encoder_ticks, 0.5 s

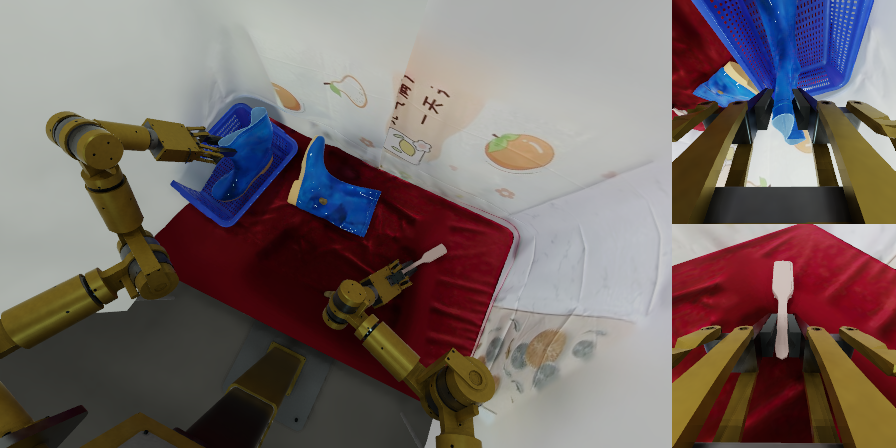R joints -31 90 7 -54 16 94 110, 564 -269 28, 59 -42 -69, -58 -81 -1, 12. L joints 19 102 -107 -84 17 120 -151, 613 340 246, 47 -24 -85, 51 86 4, 24. Camera 386 -87 1082, 19 8 -98, 43 -90 1
1693,3070,2122,1429,2233,3114,3304,12,2270,3210,834,1095,2244,3413,333,24

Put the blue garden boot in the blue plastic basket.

1690,3069,2126,1426,2229,3115,3304,0,2281,3214,834,1072,2245,3415,338,0
